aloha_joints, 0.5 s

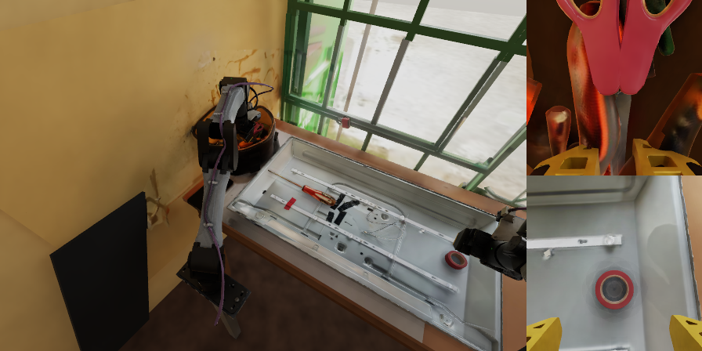R joints -10 90 66 -31 -4 -7, 399 -312 142, 58 -3 -81, -4 -100 1, 66. L joints 26 143 145 -83 2 23, 463 466 106, 16 3 -99, 5 -100 -2, 16. Camera -119 4 722, 56 36 -75, 54 -84 0
[0.453, 2.495, 2.525, -1.444, 0.040, 0.403, 0.17, -0.182, 1.564, 1.150, -0.542, -0.075, -0.129, 0.71]

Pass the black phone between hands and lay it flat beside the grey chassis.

[0.472, 2.146, 2.224, -1.316, 0.032, 0.442, 0.83, -0.182, 1.564, 1.150, -0.542, -0.075, -0.129, 0.71]
